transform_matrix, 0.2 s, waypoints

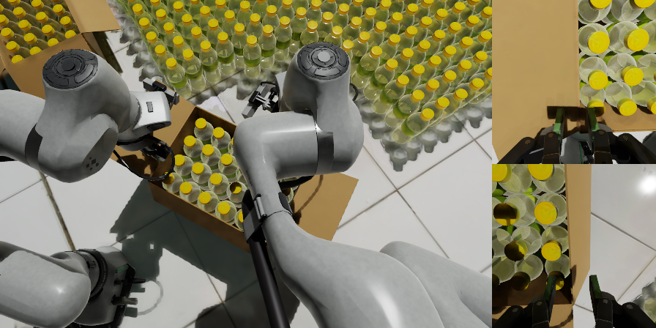R 305 -129 228, 0 1 -100, 89 -46 -1, 45. L 281 196 241, -1 0 -100, -45 -89 0, 31. Camera 57 -47 925, 28 3 -96, 2 -100 -3
right matrix: 0.463 0.886 -0.004 0.305 0.886 -0.463 0.011 -0.129 0.008 -0.008 -1.000 0.228; gripper: 0.045
left matrix: 0.894 -0.448 -0.006 0.281 -0.448 -0.894 0.004 0.196 -0.007 -0.001 -1.000 0.241; gripper: 0.031

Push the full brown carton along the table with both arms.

right matrix: 0.453 0.892 -0.006 0.306 0.892 -0.453 0.000 -0.134 -0.003 -0.005 -1.000 0.227
left matrix: 0.893 -0.451 -0.003 0.280 -0.451 -0.893 0.001 0.195 -0.003 0.001 -1.000 0.239; gripper: 0.032
